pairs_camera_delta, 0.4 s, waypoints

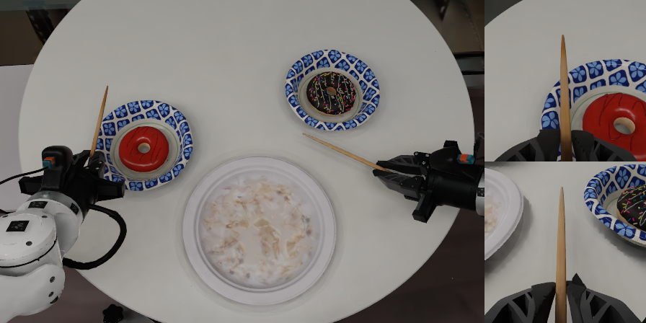R 239 12 761, -72 -17 68, 51 -79 35, 5. L -247 -13 727, -2 -50 87, 100 3 4, 6. Camera 762, 0 -41 -91

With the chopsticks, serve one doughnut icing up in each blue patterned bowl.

R: position x=-2 y=+30 z=+42 rotation rx=+0.7 ry=-2.1 rz=+1.1 grip=-5 | L: position x=-50 y=+11 z=+25 rotation rx=+5.4 ry=-1.9 rz=-8.1 grip=-6
